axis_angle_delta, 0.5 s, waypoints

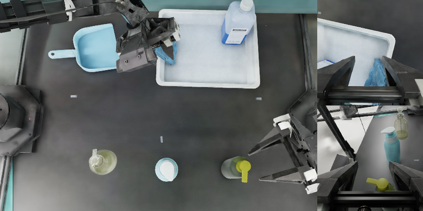R -122 -193 219, -33 90 -29, 93 27 -24, 49. L 140 8 144, -22 -44 -87, -16 90 -41, 43. Camera -160 5 803, 26 1 -97, 2 -100 -1

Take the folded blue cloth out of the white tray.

right position: 2.7 3.5 0.8; rotation: -0.87 -0.49 -0.09 8.6; gripper: 4.8
left position: 5.2 3.7 -1.6; rotation: -0.30 -0.94 -0.18 9.8; gripper: 4.2
